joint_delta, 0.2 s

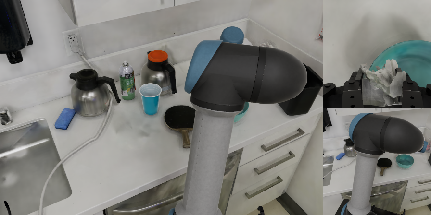R joints -195 -65 97 -144 -86 9, 712 -36 152, 38 -3 -93, -37 -92 -12, 31. Camera -329 219 922, 75 -1 -66, -1 -100 0

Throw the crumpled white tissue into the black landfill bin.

R409521446468515427469
